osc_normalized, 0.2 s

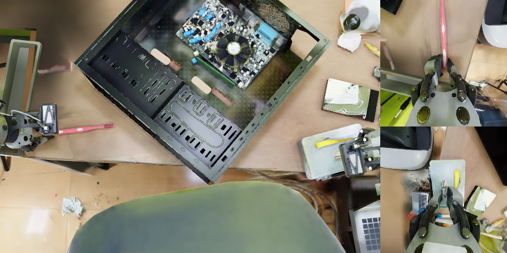R 259 -381 89, 1 49 -87, 100 6 5, 10. L 413 317 15, 6 -48 -87, -100 3 -8, 9. Camera 184 -6 1103, 18 -2 -98, -13 -99 0

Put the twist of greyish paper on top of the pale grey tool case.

[-0.001, -0.001, -0.044, 0.000, 0.000, 0.000, 0.96, 0.000, 0.000, 0.000, 0.000, 0.000, 0.000, 1.00]
